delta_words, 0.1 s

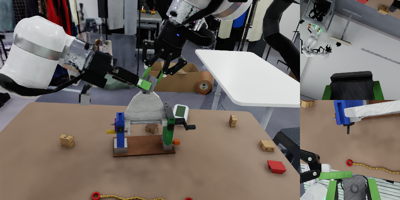R 21 247 580, -39 92 0, 92 39 1, 36. L 0 267 559, 92 39 1, -19 43 88, 44. Camera 593, 3 49 87, 100 -6 0

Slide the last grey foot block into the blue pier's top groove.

R right 19 up 29 tipaway 1 tipleft 1 open 1 L left 16 down 27 near 1 tipaway 4 tipright 1 close 40
